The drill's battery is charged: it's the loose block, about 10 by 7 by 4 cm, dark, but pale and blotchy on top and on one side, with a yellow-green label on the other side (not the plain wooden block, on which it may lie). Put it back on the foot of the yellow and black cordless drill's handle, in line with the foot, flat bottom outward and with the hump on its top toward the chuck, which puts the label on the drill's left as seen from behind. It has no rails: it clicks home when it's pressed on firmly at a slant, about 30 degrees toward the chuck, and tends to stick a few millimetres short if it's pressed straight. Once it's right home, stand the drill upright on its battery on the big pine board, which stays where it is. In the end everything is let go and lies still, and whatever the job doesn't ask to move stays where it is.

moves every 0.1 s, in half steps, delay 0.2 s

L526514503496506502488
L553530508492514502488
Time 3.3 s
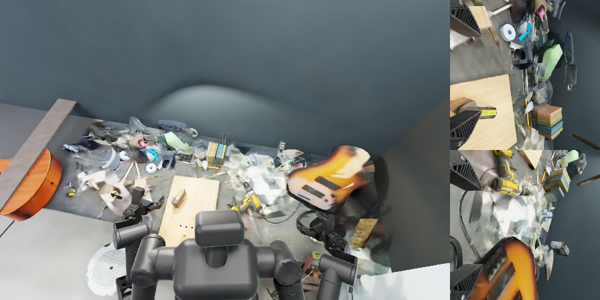C557 R610787345471557577593499536108e583755222 L418790372522559578596501473108e422778252

L555530507492514502490
L553530508491512504483
L555530507490514503487
L553526508492514502490
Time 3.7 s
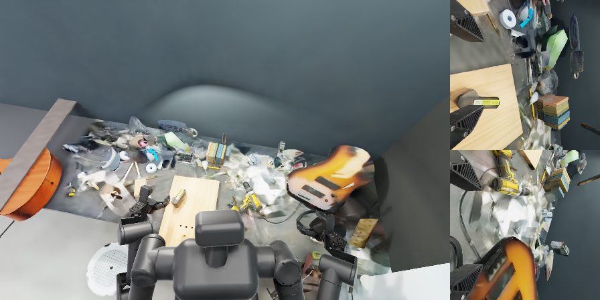C557 R610787345471557577593499536108e583755222 L428795373526563573594501465095e420778254

L527516505496506502500
L522512505496506502486
L524514504496506502487
L524514504496506502490
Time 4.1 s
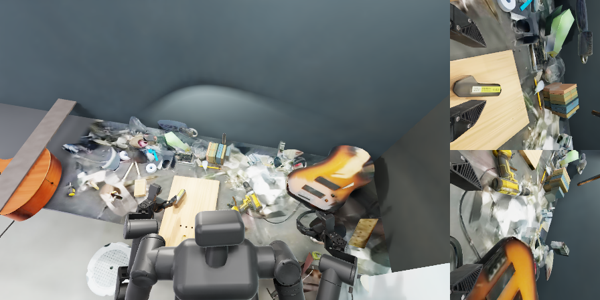C557 R610787345471557577593499536108e583755222 L435799374531567568591500459082e417778258

L519512502496506502500
L514510502
L513508503498502501500
L510506502498502501500
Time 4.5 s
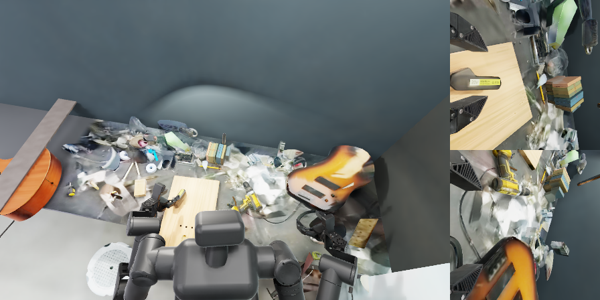C557 R610787345471557577593499536108e583755222 L440802375533568566589500455072e416778260

L508506503498504501500
L508508503
L510506502498502501500
L507504501
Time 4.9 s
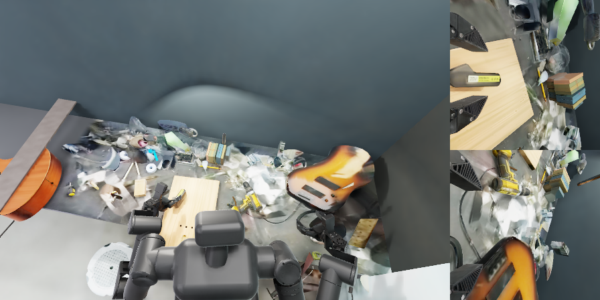C557 R610787345471557577593499536108e583755222 L442803375534569564589500454072e416779261

hold
hold
hold
hold
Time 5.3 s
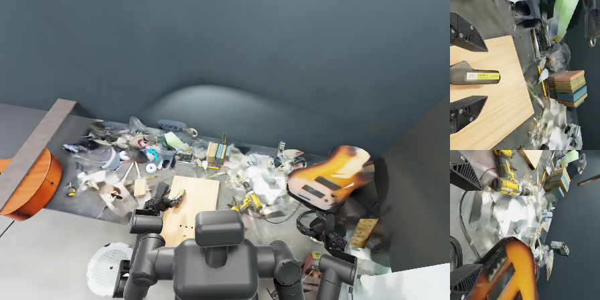C557 R610787345471557577593499536108e583755222 L443803375534569564588500453072e416779262

L511524513500502500493
L520542522500504500493
L525546519497502499494
L520536514
L516522510
L508520507499502498494
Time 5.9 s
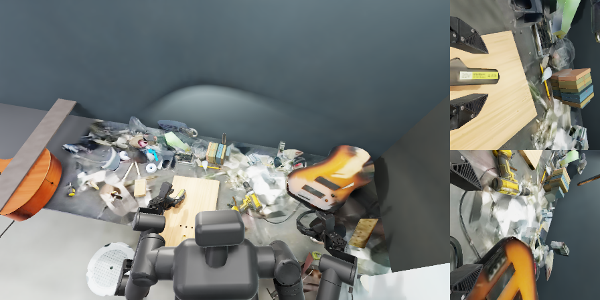C557 R610787345471557577593499536108e583755222 L446811379534570563588500452066e417780263

L505518506500502500494
L506520504
L506516504
L504514503
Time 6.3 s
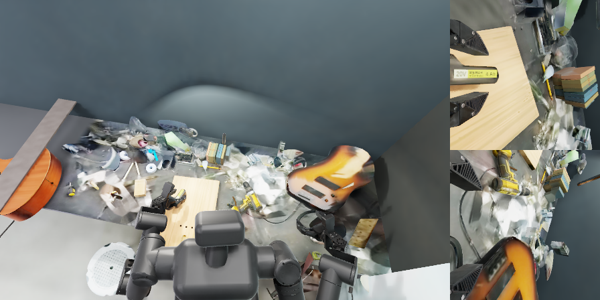C557 R610787345471557577593499536108e583755222 L447815381535570563587500451061e419780263

L504512503
L504512503
L504512503
L504510503
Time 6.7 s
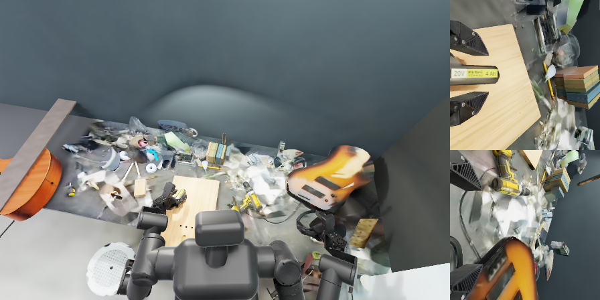C557 R610787345471557577593499536108e583755222 L448817381535570562587500451060e419780263

L503506501499500498460
L503502501499500498460e491498500
L503498501502500499460e491498500
L498500501501500502467
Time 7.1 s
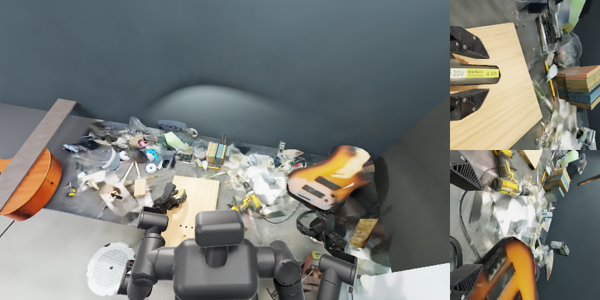C557 R610787345471557577593499536108e583755222 L449819382536570562587499451034e419781263

L501500497500500500467
L499500498500500500467
hold
hold
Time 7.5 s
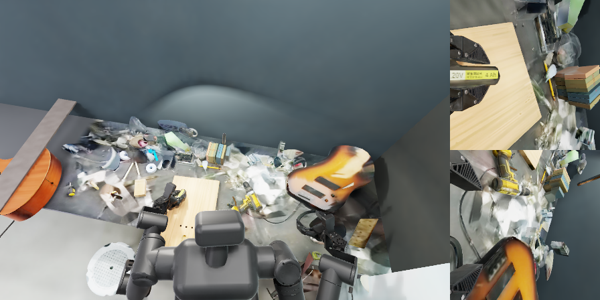C557 R610787345471557577593499536108e583755222 L448819382535570563587500451034e419780262

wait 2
L507498496506500513490
L512494492514500524490
L525494488516502528490
L525496488517502530490
L529498486517504530490
L529500486514504529490
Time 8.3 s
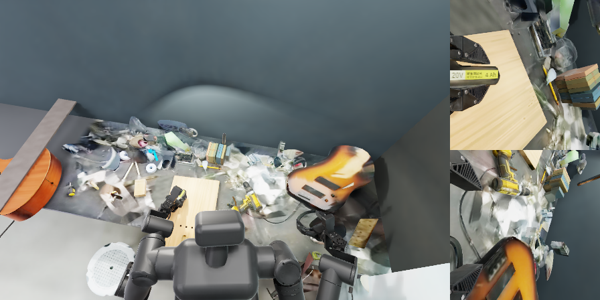C557 R610787345471557577593499536108e583755222 L449818381519567571585524454034e418779259

L527502487514502529490
L528502489516502528490
L529506486516504528490
L524510486514504529490
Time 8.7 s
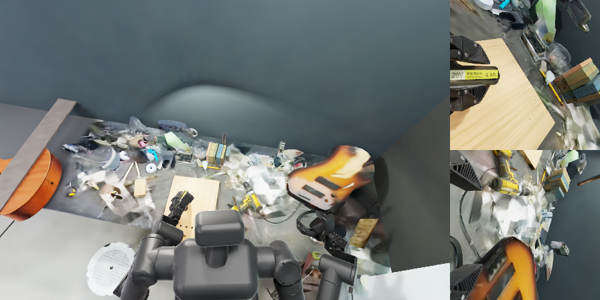C557 R610787345471557577593499536108e583755222 L452817379505561579577548458034e418778256

L522512487513502527490
L520510490511502523490
L519510493509502518490
L515508495508502516490
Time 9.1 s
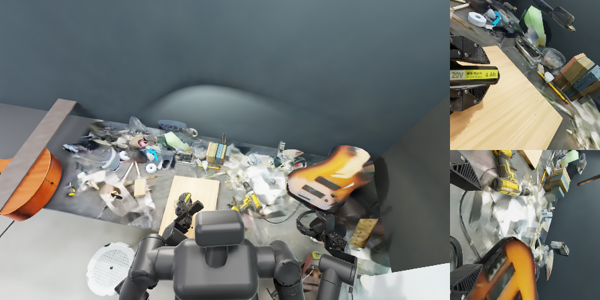C557 R610787345471557577593499536108e583755222 L455818377494552585565567464034e418778255

L513508496509500518490
L513508496509500518490
L513508496506502513490
L508504498
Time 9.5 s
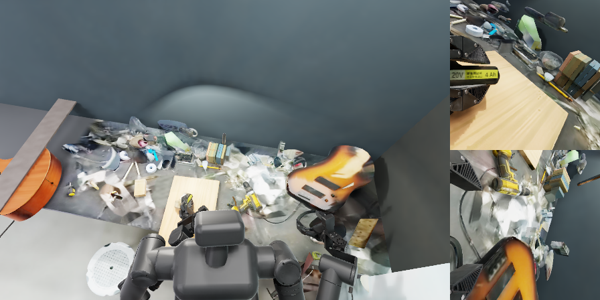C557 R610787345471557577593499536108e583755222 L457819376488545589555577469034e420779256

L504500500
hold
hold
hold
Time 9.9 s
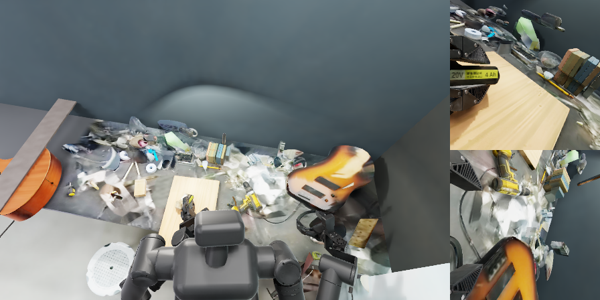C557 R610787345471557577593499536108e583755222 L458820376487543589553579469034e420779256

hold
L503498501502500499514
L503500501500500500511
L500502500499500498508
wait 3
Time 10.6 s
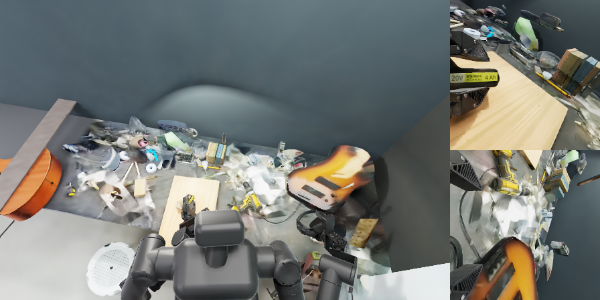C557 R610787345471557577593499536108e583755222 L458820376488543589554579469043e420779256

hold
L506500495500498500512
L513502491500500500512
L526504485500500500509
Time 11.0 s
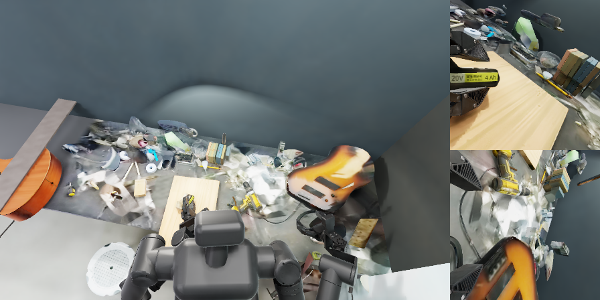C557 R610787345471557577593499536108e583755222 L458820376487543589554579470045e421779255

L531502482
L544504476
L548504474
L537490480
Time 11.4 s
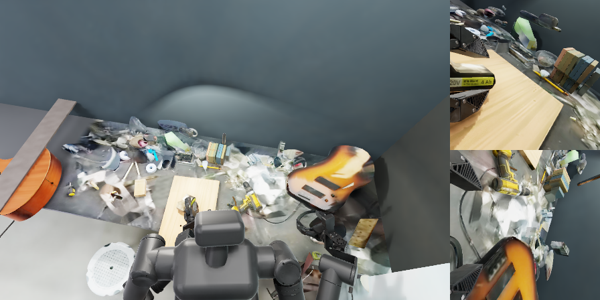C557 R610787345471557577593499536108e583755222 L464819373487542590554579471054e424780255

L524478486
L512446497
L506458499
L504480503
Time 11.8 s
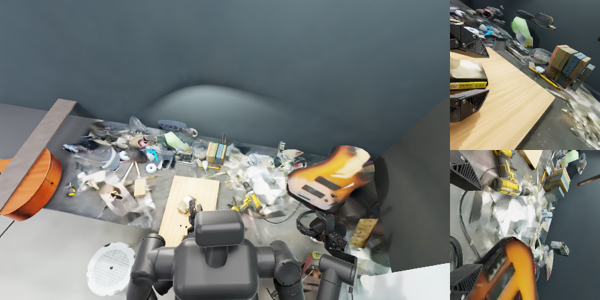C557 R610787345471557577593499536108e583755222 L469815369486544589553579469054e427781255

hold
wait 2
R493502504496504502500 L497490504496504497500
R486506507495508503500 L495480507494506492500
R478504509495508503500 L491468513496506491500
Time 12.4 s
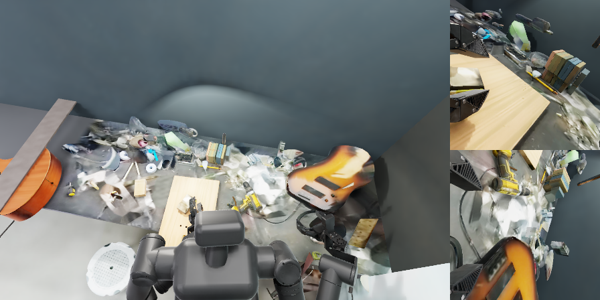C557 R610788345472558577594500535108e583755222 L469813370488545589554578468054e426781257

R478504509493510504500e512490497 L488470512496506491500
R478504509493510504500e517488498 L488468512496506491500e487496502
R478506506492506502500 L488470512496504493500e496498495
R477506507492508502500 L484476508496504491500
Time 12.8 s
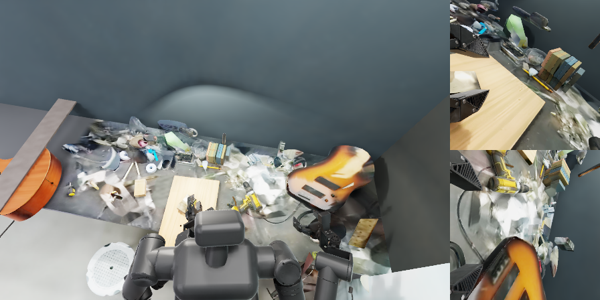C557 R606789346476561576596503527108e584755222 L468807372496549587557572462054e420780259

R477504511492510502500 L479478508495506489500
R473504513493510504500 L473478509493506490500
R473502513493510504500e514516524 L473478509493506490500
R475502512493510504500e517516525 L474476511496506491500e485490483
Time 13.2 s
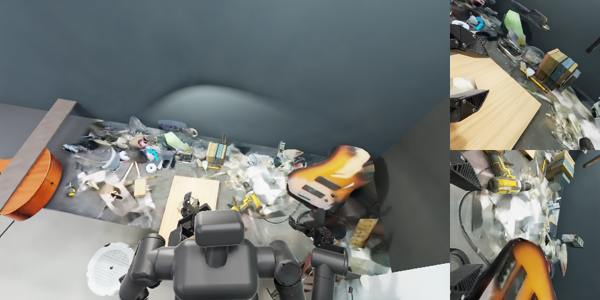C557 R602791347481566573598507519108e585757225 L465804373504554584561566455054e417779259

R481502511494508501494 L470484508496506491500e488486470
R482500513495508503494 L465496502496504491500
R478502513495508503495 L461496501496504493500
R480500514495508503500e507528541 L462496501495504494500
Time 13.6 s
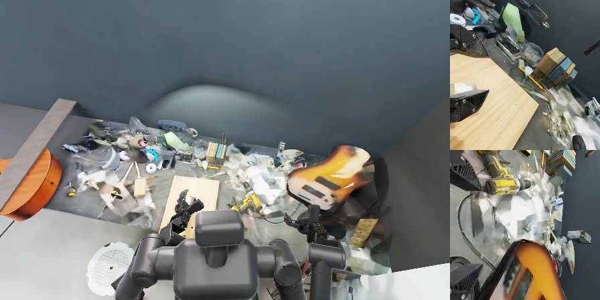C557 R598793349485570570599510511105e587762231 L461801374513556582563559449054e412776256

R478500513495508503500e506528544 L462494501495504494500
R487500511494510501500 L463494502495504494500
R492496511498506501500 L474496502
R498498510498506501500 L474496502498502496500e502494481
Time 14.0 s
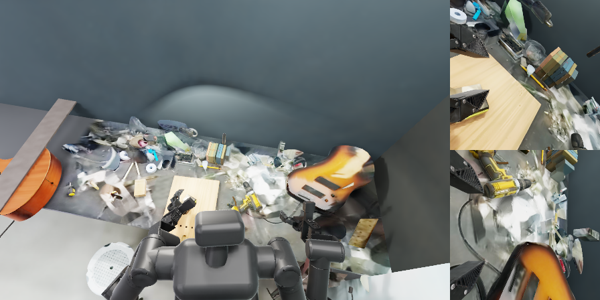C557 R593794350488573567599512504102e588767239 L454801374519559578564553444054e409772252

R490504507495508503500 L475498499496504491500e502492477
R488506508493510504500 L461502501494502492500
R487508509493510504500e530488512 L461502501495504494500
R482508509493508504500e539472499 L461500501495504494500
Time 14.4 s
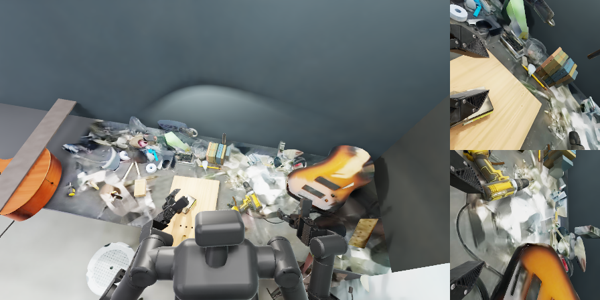C557 R592794352491575565599513498102e592767243 L450800373525561575564548440054e407770248

R481512503490508503500 L462502499495504494500
R487510500492504502500 L471500501
R487510502495504503500e538462490 L471502501496500495500
R487508504495508503500e541460493 L473502500494504492500
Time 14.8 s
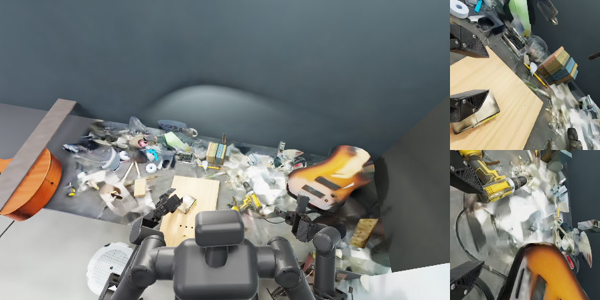C557 R589795353493578562599515492102e599763244 L444800373530562573564543437054e406768247

R479514499489508501500 L462500503494504492500
R477512502490506503500 L461500501494504492500
R478510504491506504500 L462500503495502494500
R481508507493508504500 L463500502495502494500
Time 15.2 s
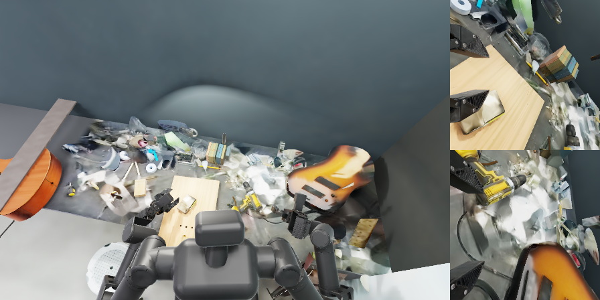C557 R586797355496581559597516484102e605759245 L440800373538563568564536432054e405768246

R487506504496506500500 L474500502
R487506504495506503495 L470500503498502496500
R481506507493506504495 L471500501496506491500
R481508507492508502500 L463500502494504492500
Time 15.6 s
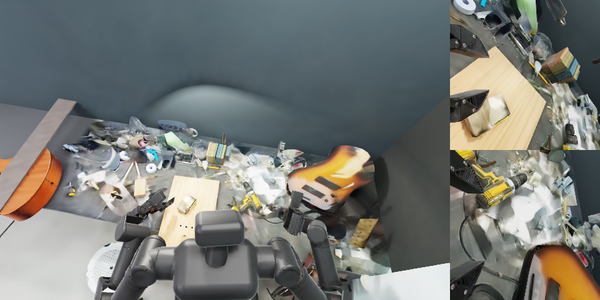C557 R583798355498583555596517478102e607758249 L435800373543563565563531429054e404767247

R479508508493508504500 L462498503495504494500
R479506508493508504500 L463498502495504494500
R481506507493508504500e526484525 L463500502495504494500
R485504505496504502500e528476515 L475498503
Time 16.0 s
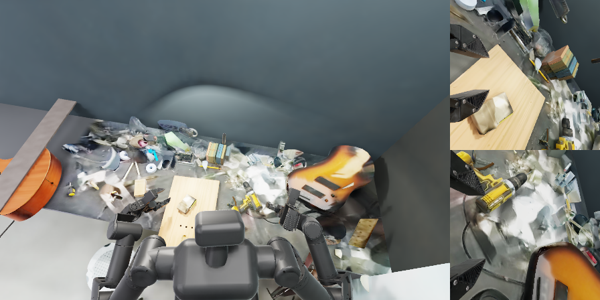C557 R580799357500586551594517471098e610758253 L429799373549563560562523425054e402766249

R486506503496504500500 L473498504497502495500
R482508504492508502500 L473498500494506492500
R478506506493508504500e523484533 L463500502495504494500
R479506508493508504500e530474534 L464498504495504494500
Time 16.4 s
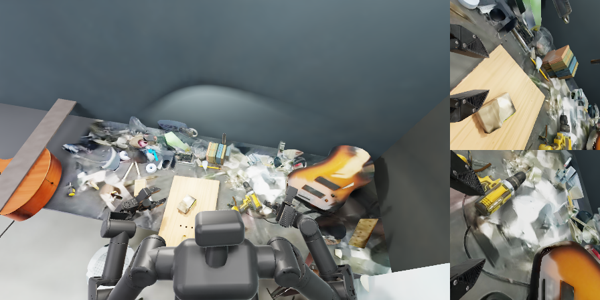C557 R577800358502588547592517465098e614755258 L424799372555562556560517422054e399766252

R480508505492508502500 L465500502494504492500
R480508505492508502500 L463498502496504491500
R485504505496504502500e523476529 L474500502497502495500
R486504507496504502500e529464532 L475500503496502495500
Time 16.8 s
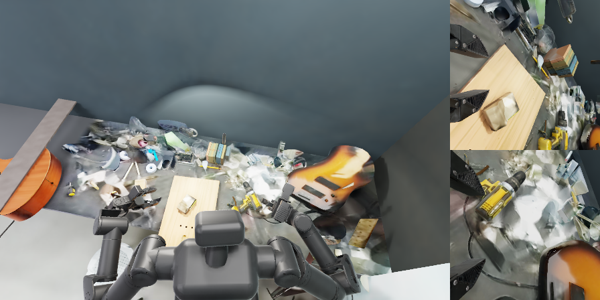C557 R573802359503591542589517457098e617753264 L418799372561561551558511419054e396765255

R486506503493506499500 L474498502495506494500
R482508504492508502500 L466498503495504494500
R480506510493508504500e511486541 L465498502494504492500
R480506510493510504500e515478544 L467498501496504491500
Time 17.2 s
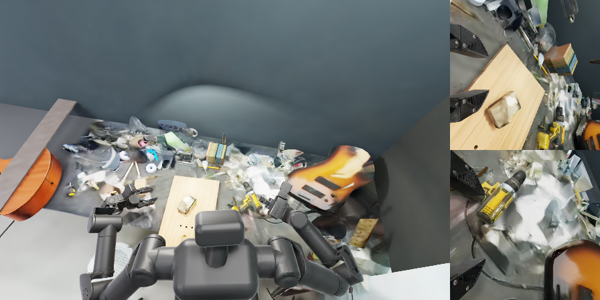C557 R570803360504592538586516452098e620750271 L414799372565560547555505417054e393763259

R484506508494508501500 L466500503496504493500
R487504504496504502500 L477500502496502495500
R483506506495508503493e501496533 L488500503
R479512508490512503493e497500544
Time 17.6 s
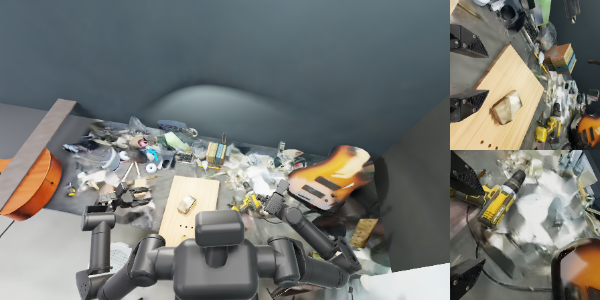C557 R567804361504594534583516447098e620750279 L408798372569558543553500415054e391762262

R477514511490512503495
R473512513491512504500
R478508509493508504500e503482547
R483508511492508502500e503478547
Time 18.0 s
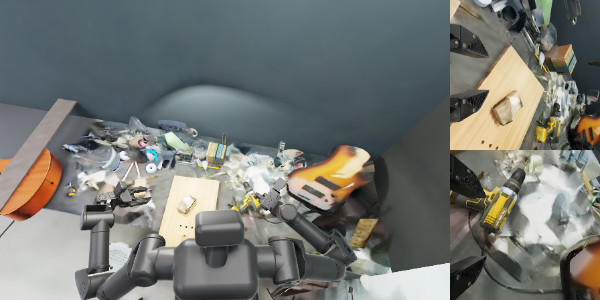C557 R562807363504596527577514438091e619750286 L408799372569558543553499415054e391762263

R481512511492512502500
R479514512492512502500
R477516511490510503500
R478512511493510504500
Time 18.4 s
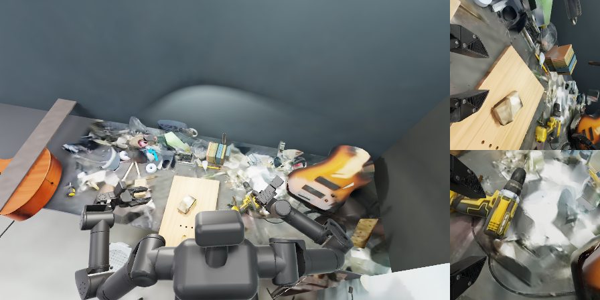C557 R558809364504598520572511431091e619748296 L408799372569558543553499415054e391762263

R480512510493510504494
R479514508492510502494e488492539
R480512510492510502495e488490539
R481510511495508503500
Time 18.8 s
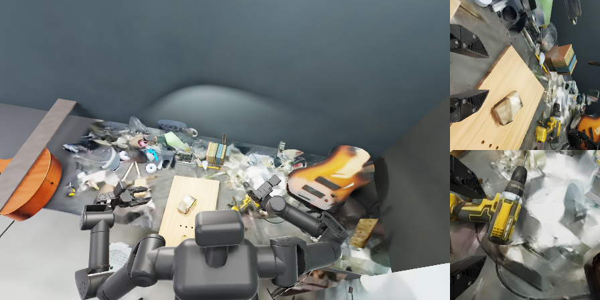C557 R554813366504599514566508425087e616747303 L408799372569558543553499415054e391762263

R485508510495508503500
R485510505494508501500
R489508505496506500500
R489506505496504502500
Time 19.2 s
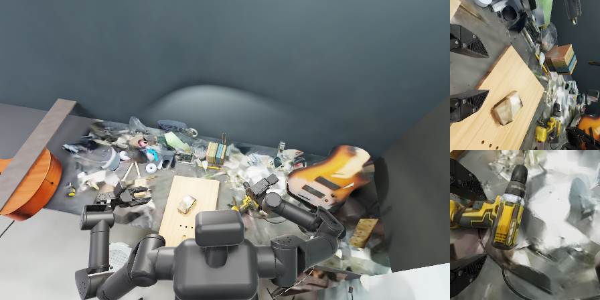C557 R551814367503600509561506421086e614747308 L408799372569558543553499415054e391762263

R491506504496504502500e497484521
R491506504496504502500e497478526
R495504507497504499500
R495504507497506499500
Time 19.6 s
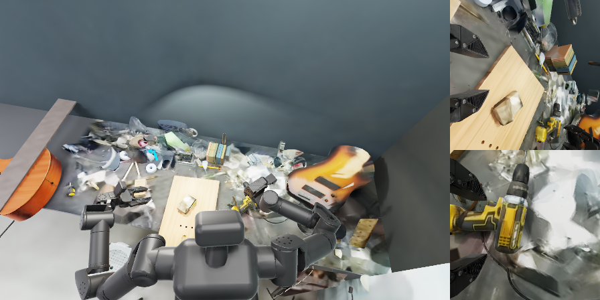C557 R549816368501600506558504419086e612746312 L408799372569558543553499415054e391762263

R492506502
R493506504496504502500e499478521
R493506504496504502500e499472525
R500500509499504498500
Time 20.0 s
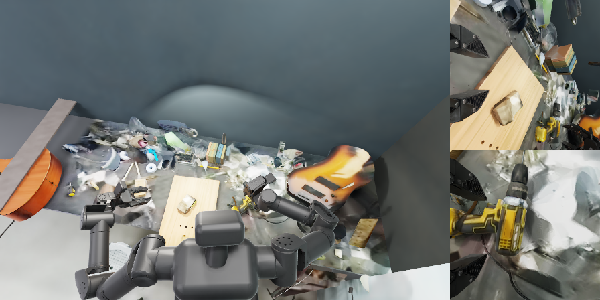C557 R547817368500600503555502417086e611745315 L408799372569558543553499415054e391762263

R496502506498504501500
R492506502496504502500
R493506504e494480521
R491506504496504502500e494474525
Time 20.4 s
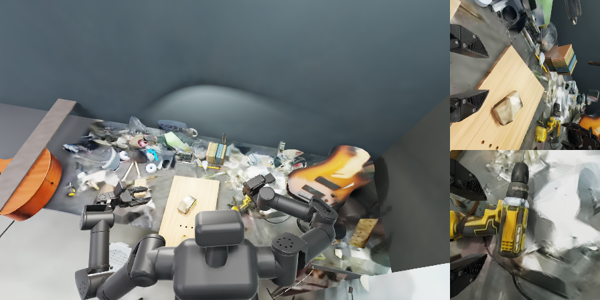C557 R546818369501600502553501415086e610742318 L408799372569558543553499415054e391762263

R497502508
R499500507
hold
hold
